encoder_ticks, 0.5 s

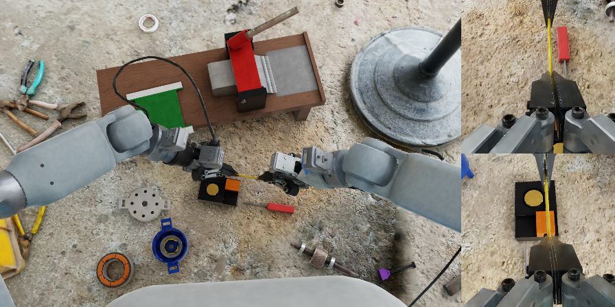R joints -23 35 -56 94 32 -12 -24, 360 -77 154, 14 63 -76, 98 -21 0, 2. L joints 12 -54 63 -73 -29 -6 44, 373 -19 153, -16 -73 -67, -98 22 0, 2. Camera 104 7 1197, 29 -2 -96, -5 -100 0
1789,2451,1413,3122,2411,1914,1776,2,2188,1437,2767,1218,1723,1978,2549,2

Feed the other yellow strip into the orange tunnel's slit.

1789,2451,1413,3122,2411,1914,1777,0,2189,1437,2767,1217,1723,1978,2548,24
